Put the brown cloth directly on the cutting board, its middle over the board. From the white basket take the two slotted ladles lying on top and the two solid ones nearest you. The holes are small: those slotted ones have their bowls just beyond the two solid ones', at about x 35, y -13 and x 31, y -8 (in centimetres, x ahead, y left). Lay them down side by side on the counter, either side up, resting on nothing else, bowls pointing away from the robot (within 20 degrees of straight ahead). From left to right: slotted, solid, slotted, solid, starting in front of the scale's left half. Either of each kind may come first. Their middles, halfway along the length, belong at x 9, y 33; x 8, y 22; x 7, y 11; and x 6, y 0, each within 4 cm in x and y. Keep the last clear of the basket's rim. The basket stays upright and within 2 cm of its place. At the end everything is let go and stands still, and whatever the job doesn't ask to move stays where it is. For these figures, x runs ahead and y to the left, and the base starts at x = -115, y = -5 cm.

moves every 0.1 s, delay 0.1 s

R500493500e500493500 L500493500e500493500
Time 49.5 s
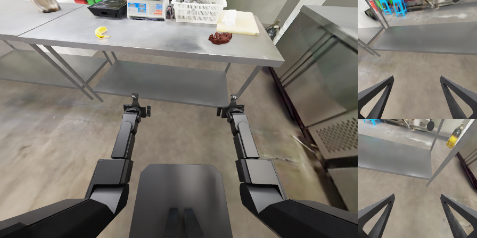C560 R575630353513554583599485495099e577606235 L436630352491555583599514502099e430606235

R502485500e501486500 L497485501e498486501
R502478500e501480500 L497479501e498479501
R502473500e501474500 L498473502e499473501
R501469500e500469500 L499469501e499469501
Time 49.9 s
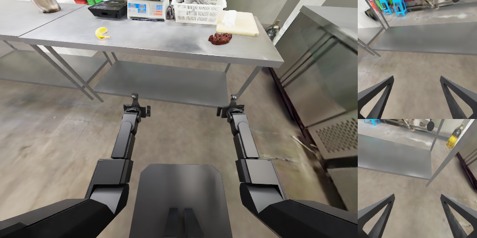C560 R575630353513554583599485495099e577605235 L436630352491555583599514502099e430606235

R501465500e500465500 L499465501e499465501
R501462500e500462500 L499461502e500461501
R500458501e500458500 L499457503e500458501
R501458501e500454500 L498457502e500454501
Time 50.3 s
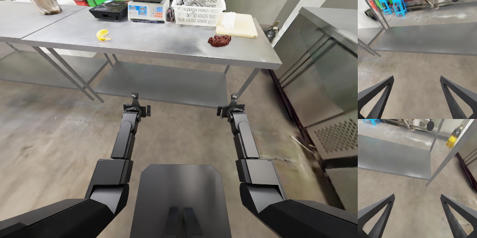C560 R580628350513555582599485494099e581604233 L441628351491556583599514501099e434605234

R502458501e499450499 L497457502e500450500
R503458501e498446499 L496457502e500446500
R502458501e497443499 L495458502e501442500
R502457501e497439499 L495457502e502438499
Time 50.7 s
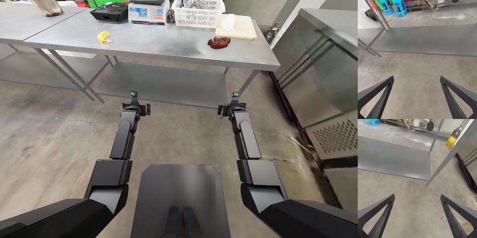C560 R579626348513555582599485494099e581606231 L441626348491556583599513501099e433606232

R502456502e495435499 L495457503e503435499
R502463502e494439499 L496463503e504438499
R502470503e492442498 L496469504e506441499
R502469502e492438498 L496467503e506438499
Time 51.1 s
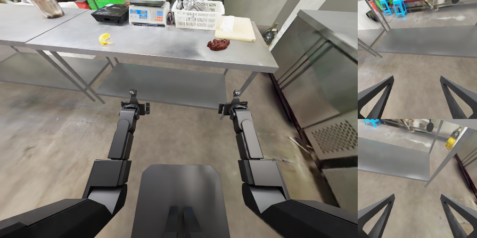C560 R583623348513555582599485495099e587606232 L444624347491556583599513502099e437607231

R502471501e492441498 L496471502e506441499
R502466502e492437498 L496467503e506437499
R502471501e492440498 L496470503e506440499
R502474502e492443498 L496473503e506443499
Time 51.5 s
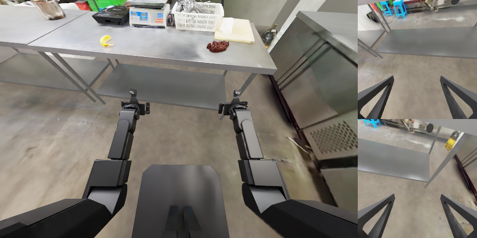C559 R577621348513555582599485494099e581603231 L439621348491556583599513501099e430604232

R502477502e492446498 L496476503e506446499
R502479501e492449498 L496479502e506449499
R502481500e492452498 L496482501e506452499
R502482500e493455498 L496484501e506455499
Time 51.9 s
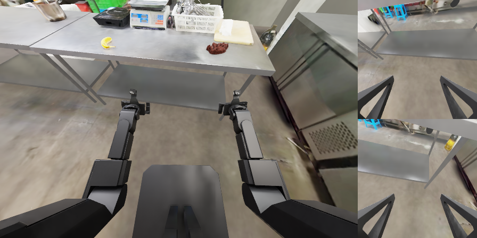C560 R577623350513554583599485494099e580605233 L438623350492554584599514501099e429605233

R502483500e493458498 L496484501e506457500
R502484499e493461499 L496484500e505460500
R501484499e493464498 L495483500e504463500
R499484499e494467499 L496483501e504466500
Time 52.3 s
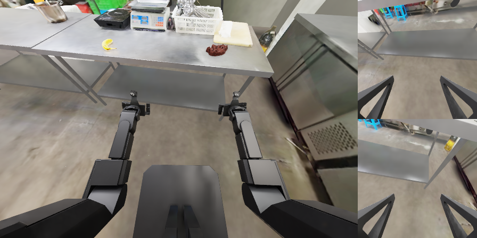C560 R578624350514554583599484494099e580604232 L438624351492554584599514501099e430604234

R500483500e495469500 L497484501e504469501
R500483499e496472500 L498485500e504472501
R500484499e496475499 L500485500e504475501
R500484499e496478500 L500484501e503478501
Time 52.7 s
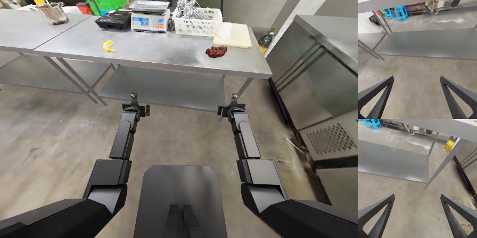C560 R579628352513554583599484495099e581605234 L439628351490554584599515502099e432605234

R500485499e497481500 L500485501e503480501
R500485499e498483500 L499486501e502483501
R500488499e498486500 L499489500e502486501
R500491500e498489500 L499492500e502489501
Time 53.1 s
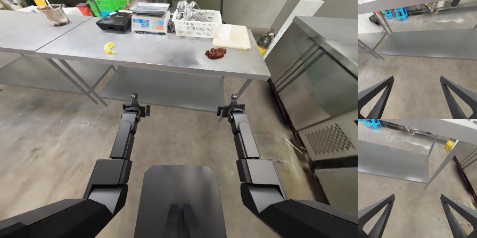C560 R577630348514554583599484493099e577607231 L437630350492554584599515500099e428607233

R500494500 L499494501
R500496500 L500496501
L499498501
L500498502
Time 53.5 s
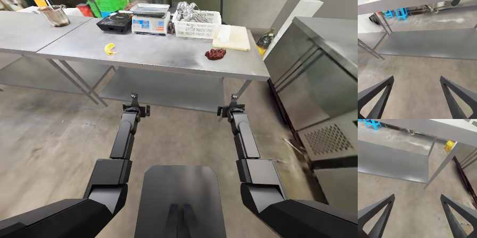C559 R579628351514554583599484494099e580604233 L439628352491555583599515501099e431604235

L500498502
L500498501
hold
L500498501
L500498502
L500498502
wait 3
R494495499500497500500 L501492504500501501500
R489491499501493500500 L502484509500503502500
R483486498502489500500 L503469517501506504500
R480485496502487500500 L502457523502507506500
R487486496502490499500 L500461520503506506500
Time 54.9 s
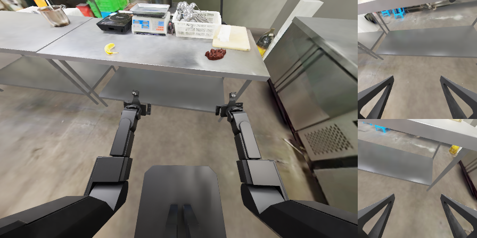C559 R573624351504553585599486504099e581604233 L442624354494558582599516496099e431604238

R488486496501490499500 L496463519503506506500
R483486496501488499500 L498465518501507506500
R483484496502487499500 L499458522502507507500
R490489496501491499500 L497465517503505505500
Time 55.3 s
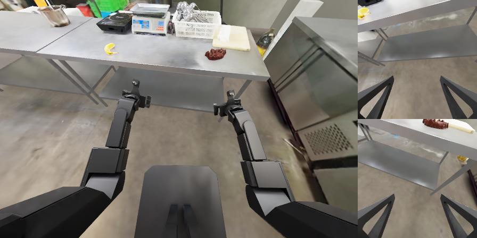C559 R566618350491551586597486518099e584603232 L443613361498557582597522487099e427601246

R490489497501492498500 L498467515503505505500
R485487497501489499500 L498468515500507506500
R481483497502487500500 L498459521502508507500
R491487499502491499500 L493464518503504506500
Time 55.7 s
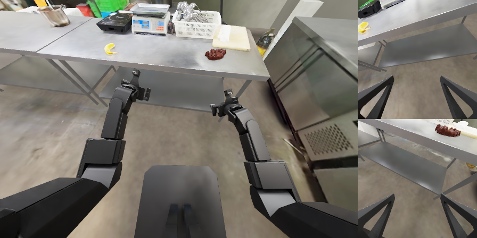C559 R559615348479550584594486532099e588601233 L445602366502557582594527479099e423598254

R489484500503491499500 L495470514501505506496
R483482499502488499500 L498469515499509506500
R480480498503486499500 L494462520500509507500
R480477499504485499500 L488460522498509508484
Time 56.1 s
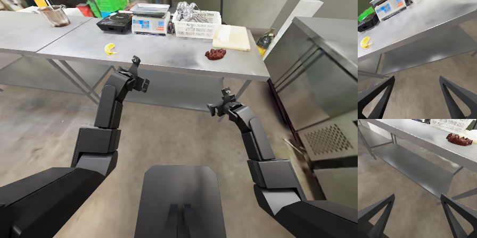C559 R552610347467548581588486545099e591600235 L447590372508557582589532469095e419592263

R479478497503484499500 L490468519494511509484
R484482499502488499500 L489475516495508508492
R484483499503488499500 L487473516496508507486
R479483496502484499500 L489474516493512508486
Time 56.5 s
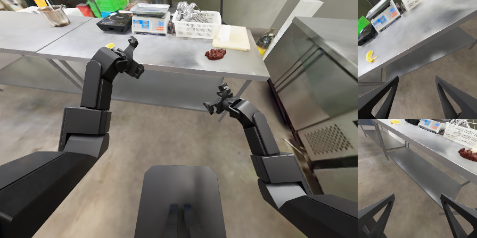C559 R543603346451545575578484560099e595597240 L447577378516562577580538454076e413581276

R485486497502487499500 L485475516495508508492
R488486500502488497500 L481470518496506507487
R484489495501485496500 L486475515493511508486
R487489498501488497500 L485481514494507507492
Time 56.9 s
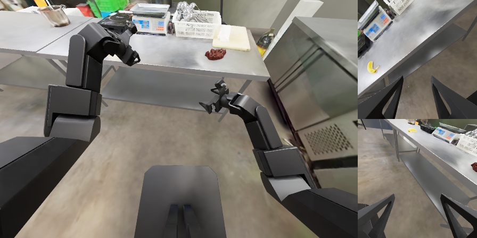C559 R534596343437543564564481575099e598594246 L447567383523569569567540438054e409569286

R490491499501488496500 L482475515496505506490
R486493495500484494500 L485479513494508506490
R483489496500482493500 L484481514493507506487
R483487498501482493500 L483478513496504505494
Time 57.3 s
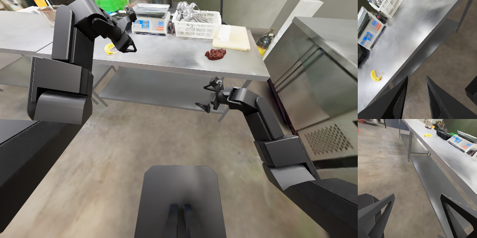C559 R526591340426546550545477586099e600590255 L446558388526575561554541426038e408556295

R484491496501482493500 L485489508496502504494e490469507
R484493495500483493500 L486497504496501503500e490476503
R485494495500483493500 L484499502498499503500
R485493496500482493500 L485498501
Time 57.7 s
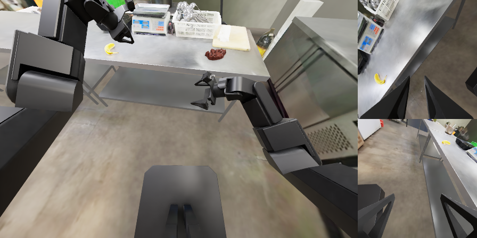C559 R517586337419551530518472594099e601583268 L445554391527578557548540422030e407545299

R486494497500482493500 L488500500
R486494497500483493500 L488500500
R484495496500483494500 L489500500
R484496495500482494500 L489500500e490491496
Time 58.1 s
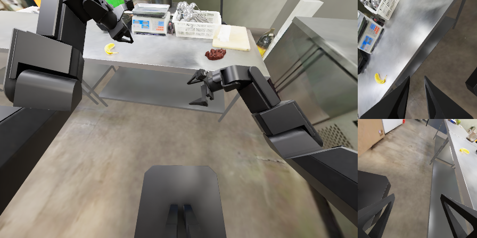C559 R511583334419558510490470595099e600574280 L445553391527578557548540422030e407544299

R486496497499482494500 L489500500e490490496
R487496498500483492500 L486498499499498502500
R487496498500486489500e490457534 L487496500
R487497496501487486500e491451534 L489496500
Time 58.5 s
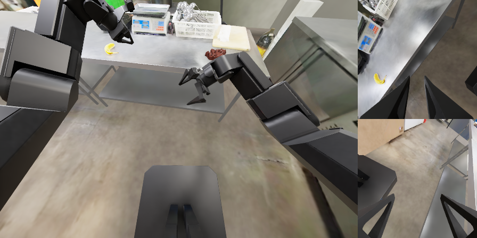C559 R505581331426566490463471588099e594563292 L445554391527578556547540421030e406543299

R494499496502487484500 L489498500
R495501497502487485500 L489498500
R495504496501487485500 L489498500
R496504497501487485500e477455523 L489498500
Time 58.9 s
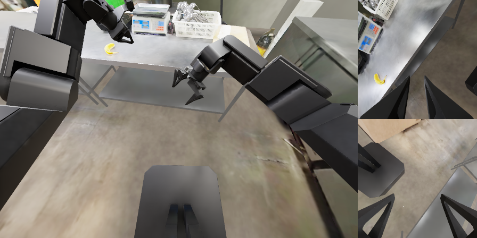C559 R501580328443579479441478578099e589547304 L445554391527578556547540421030e406543299

R499503500502488484500e476454520 L490498500e492491497
R502503502503488483500 L494499500e493492497
R499503499501490487500 L496500500
R499504499501492488500
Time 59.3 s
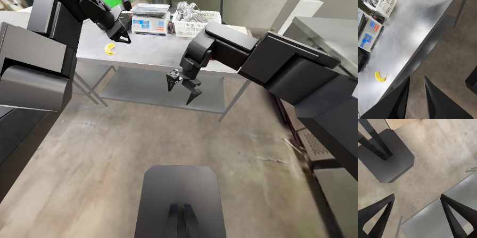C559 R499581326465589473424490564099e579532311 L442554391525579556548540422030e404541298

R502502501501494490500
R501500503501495492500
R502500504501497494500
R502499502501498496500
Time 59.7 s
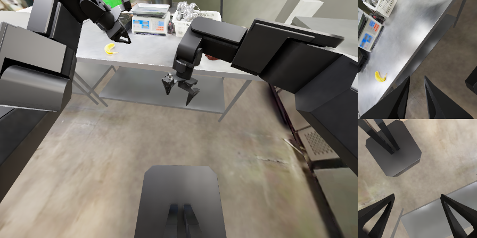C559 R499583325478593471417498556099e571524314 L442554391525579556548540422030e403541298

R503500502
R503501503
R502499503
R502498502
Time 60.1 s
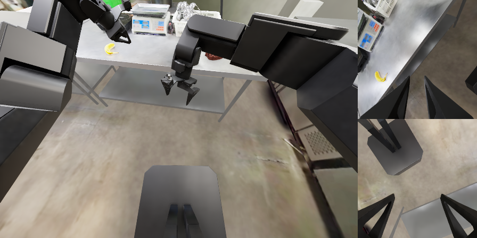C559 R499583325480594471417500555099e570521315 L442554391525579556548540422030e403541298

R502498502
R502499502
R502499502
R502499502
R502499502
R501499502
R502499502
R502499502
R502499502
R502499502
R502499502
R502499502
R502499502
R502499502
R501499502
R501499502
R501499502
R501499502
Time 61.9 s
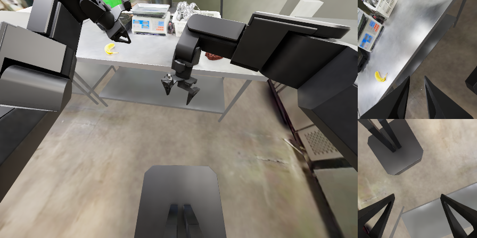C559 R499583325481594471417500555099e570521315 L442554391525579556548540422030e403541298

R501499502
R501499502
R501499502
R501499502
R501499502
R501499502 B505501499
R501499502 B510501497
R501499502 B514501495
B518502494
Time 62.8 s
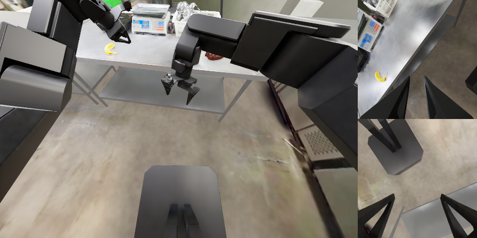C559 R499583326481594471417500555099e570521315 L442554391525579556548540422030e404541299

B520502493
B520502492
B520503492
B520503492
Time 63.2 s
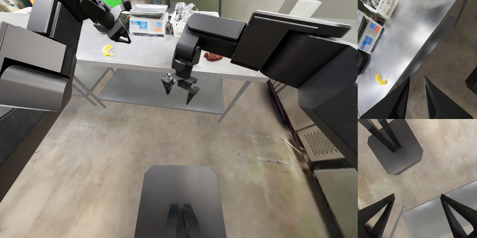C560 R499584326481594471417500555099e570522315 L442555391525579556548540422030e404542298

B520503493
B520503493
B520503493
B520503493
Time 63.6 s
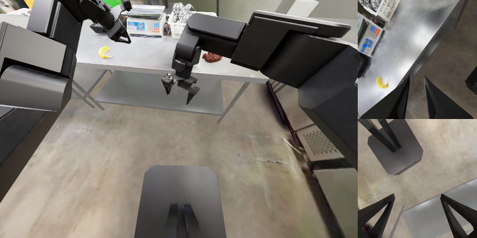C560 R500582319481594471416500555099e570520308 L442553384525579556549540422030e404540290

B520503493
B520503492
B520503492
B520503492
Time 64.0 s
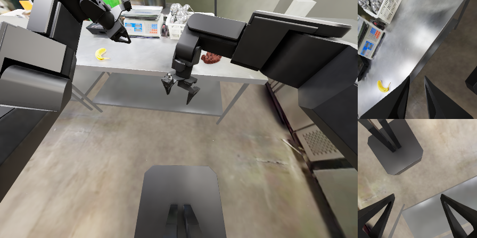C560 R501585324481594471417500555099e571523313 L444556389525579556548540422030e405543296

B520503493
B520503493
B520503493
B520503493
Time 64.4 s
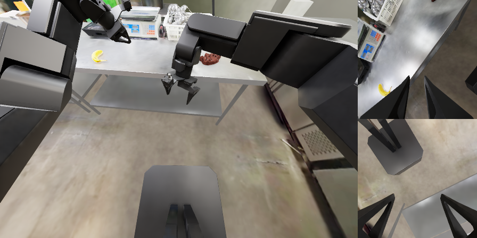C560 R502584327481594471417500555099e572522316 L445555392525579556548540422030e406542299

B520503492
B520503492
B520503492
B520503492
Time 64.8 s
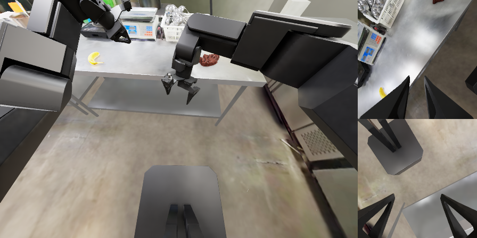C560 R505583325481594471417500555099e575521314 L447554390525579556548540422030e409541297

B520503493
B520503493
B520503493
B520503493
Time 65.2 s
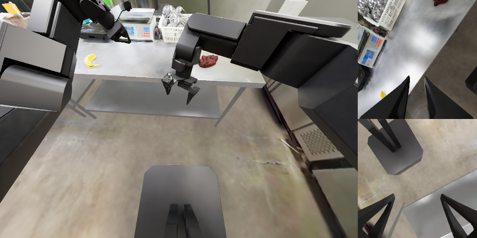C560 R498583325481594471416500555099e569521315 L441555390525579556549540422030e403542297

B520502493
B520502492
B520502492
B520502492
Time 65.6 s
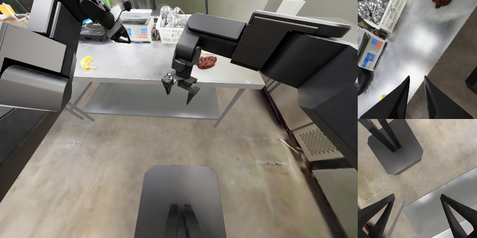C560 R498584323481594471417500555099e569522312 L441555388525579556548540422030e403542295

B520502493
B520502493
B520502493
B520502493
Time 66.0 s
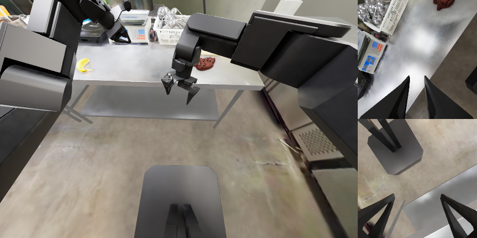C559 R495583326481594471417500556099e566521314 L439554391526579556548540422030e400541299

B520502492
B520501492
B520501492
B520501493
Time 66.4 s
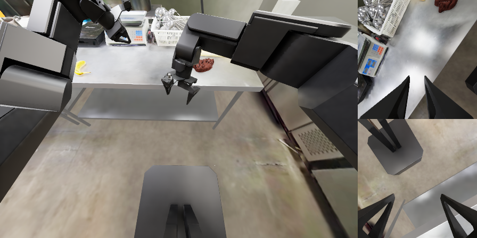C560 R496580326481594471416500555099e566518315 L439551391525579556548540422030e400538298

B520501493
B520501493
B520500493
B520500492
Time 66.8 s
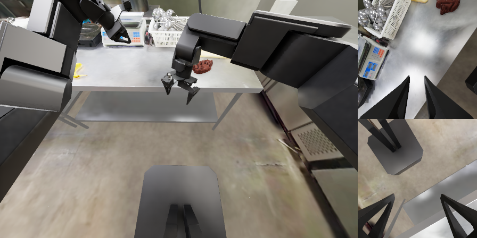C560 R501584325481594471417500555099e571522314 L443555390525579556548540422030e405542297

B520500492
B520500492
B521500493
B521500493
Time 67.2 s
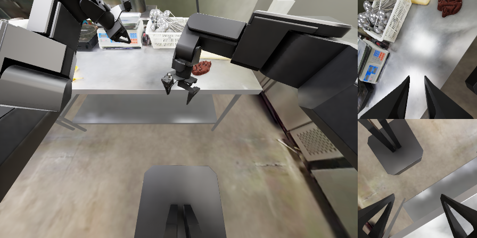C559 R500582327481594471416500555099e571520316 L443554391525579556549540422030e405541298

B521500493
B520500493
B520500493
B520500492
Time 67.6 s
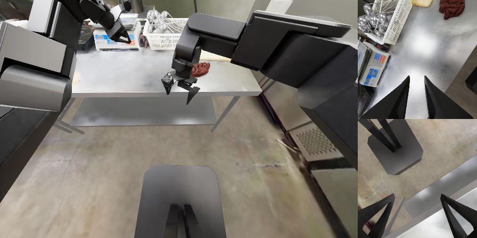C560 R498587325481594471417500555099e569525314 L441558391525579556548540422030e402545298

B520500492
B520501492
B520501492
B520501493
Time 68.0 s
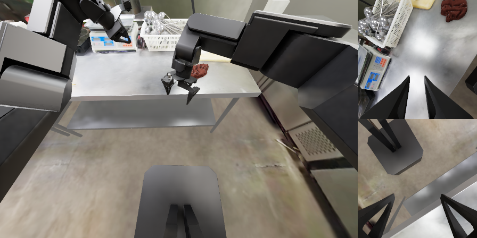C559 R499584323481594471417500555099e569522312 L442555388525579556548540422030e403542296

B521500493
B521500493
B521500493
B521500493
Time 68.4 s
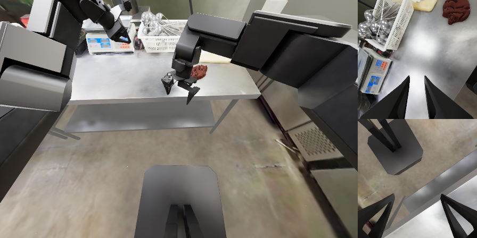C560 R500583324481594471417500556099e570521312 L443554389526579556548540422030e404541297

B520500492
B520500492
B520500492
B520500493
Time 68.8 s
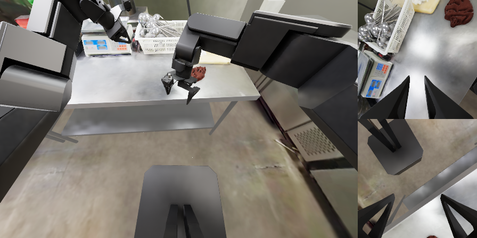C560 R500586324481594471417500555099e571524314 L443557389525579556548540422030e405544296

B520500493
B520501493
B520501493
B521501492
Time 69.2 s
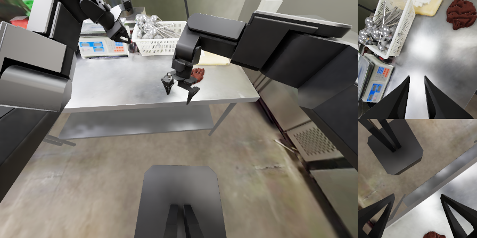C559 R498582325482594471416500554099e569520316 L440553389524579557550540423030e403540296

B521500492
B521500492
B521500493
B520500493
